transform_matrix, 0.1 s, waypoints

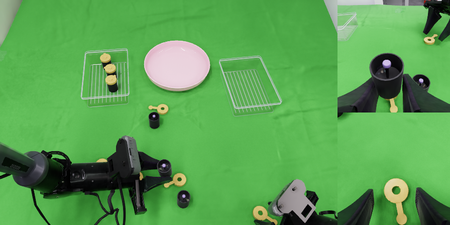R 211 -230 26, 43 47 -77, 75 -66 1, 50. L 271 0 91, 29 -89 -36, -96 -29 -7, 26. Camera 9 -25 688, 57 4 -82, 6 -100 0
right matrix: 0.506 0.749 0.427 0.211 0.581 -0.662 0.473 -0.230 0.637 0.008 -0.771 0.026; gripper: 0.050
left matrix: 0.037 -0.956 0.292 0.271 -0.362 -0.285 -0.888 0.000 0.932 -0.073 -0.356 0.091; gripper: 0.026

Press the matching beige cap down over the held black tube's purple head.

right matrix: 0.494 0.764 0.415 0.217 0.593 -0.645 0.482 -0.225 0.636 0.008 -0.772 0.014
left matrix: 0.035 -0.954 0.299 0.272 -0.364 -0.291 -0.885 -0.002 0.931 -0.078 -0.357 0.090; gripper: 0.013
